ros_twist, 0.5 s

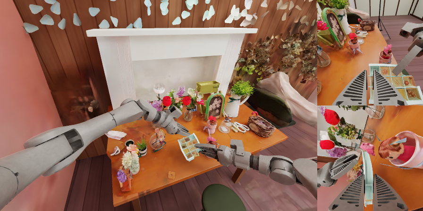R 518 -196 101, 58 74 -35, -7 -38 -92, 24. L 598 -146 139, 19 -75 -64, -97 -22 -3, 17. Base. Camera 50 24 681, 84 0 -54, 0 -100 0

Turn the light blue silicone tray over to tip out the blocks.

right_twist: {linear: {x: -0.001, y: 0.031, z: 0.009}, angular: {x: -0.85, y: -0.48, z: 0.55}}
right_gripper: {position: 0.000}
left_twist: {linear: {x: -0.035, y: 0.199, z: 0.106}, angular: {x: 0.02, y: 0.04, z: 0.23}}
left_gripper: {position: 0.018}
cmd_vel: {linear: {x: 0.000, y: 0.000}, angular: {z: -0.003}}
